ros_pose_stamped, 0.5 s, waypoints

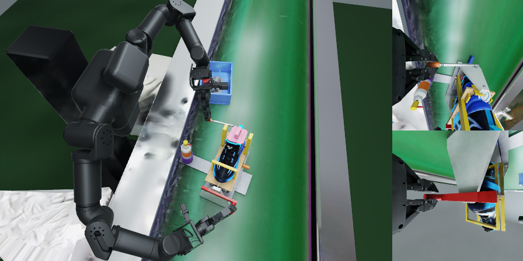R 530 -250 174, 72 69 0, -1 0 100, 20. L 330 191 148, 27 -41 -87, 3 -90 44, 18. Camera 441 -513 1197, -13 50 -86, 97 24 -1
right_pose: {position: {x: 0.5297, y: -0.2501, z: 0.1735}, orientation: {x: 0.274, y: 0.650, z: 0.652, w: 0.278}}
right_gripper: {position: 0.0201}
left_pose: {position: {x: 0.3299, y: 0.1909, z: 0.1480}, orientation: {x: 0.966, y: 0.044, z: 0.128, w: 0.219}}
left_gripper: {position: 0.0177}

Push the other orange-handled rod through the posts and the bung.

right_pose: {position: {x: 0.5297, y: -0.2500, z: 0.1736}, orientation: {x: 0.273, y: 0.650, z: 0.652, w: 0.279}}
right_gripper: {position: 0.0000}
left_pose: {position: {x: 0.2705, y: 0.1446, z: 0.2438}, orientation: {x: 0.872, y: 0.046, z: 0.100, w: 0.478}}
left_gripper: {position: 0.0000}
